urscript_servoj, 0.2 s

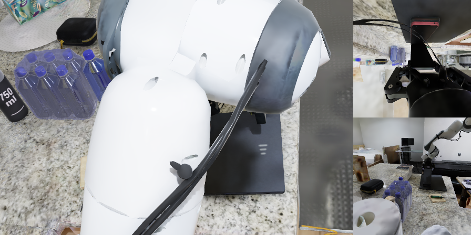R joints -45 30 23 -115 53 105 -140, 548 2 141, 8 92 -39, -100 8 -1, 76. Camera -144 -184 789, 69 21 -69, 6 -97 -24
servoj([-0.7782, 0.5177, 0.3997, -2.0005, 0.9267, 1.8278, -2.4437])
rq_move(36)

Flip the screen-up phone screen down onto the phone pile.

servoj([-0.7397, 0.5360, 0.3692, -1.9959, 0.8378, 1.9242, -2.4269])
rq_move(152)
